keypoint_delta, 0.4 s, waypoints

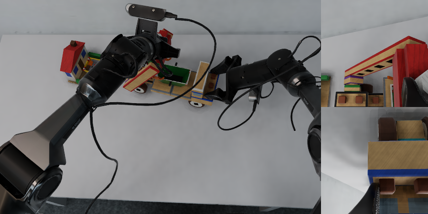R 110 744 410, -68 71 20, -29 0 -96, 77. L -41 598 452, 22 72 66, 95 -1 -31, 21. Camera 849, -5 91 41, 100 6 0

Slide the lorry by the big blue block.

R500500500488500461512500540 L505503500479500507519499495
